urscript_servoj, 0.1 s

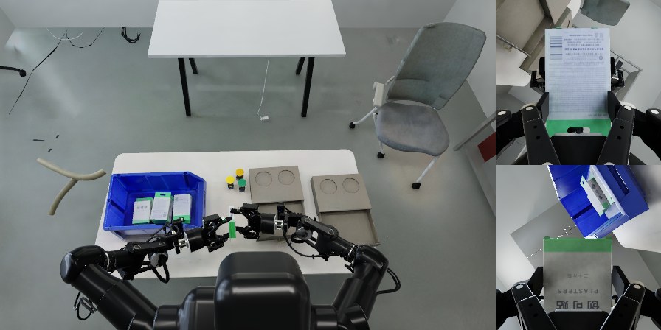R joints 47 -27 20 85 -1 27 -7, 350 49 236, 17 97 -18, -55 -6 -83, 80. L joints -66 51 22 -109 -6 -21 -28, 316 52 259, 38 -91 -17, 54 7 84, 66. Camera 1 8 1275, 49 -2 -87, -1 -100 1
servoj([0.8235, -0.4714, 0.3442, 1.4877, -0.0258, 0.4726, -0.1194]) # right
rq_move(24) # right
servoj([-1.1507, 0.8900, 0.3766, -1.9064, -0.0984, -0.3623, -0.4801]) # left
rq_move(63) # left

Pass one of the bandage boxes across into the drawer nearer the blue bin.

servoj([0.8257, -0.4728, 0.3445, 1.4845, -0.0237, 0.4769, -0.1217]) # right
rq_move(38) # right
rq_move(77) # left
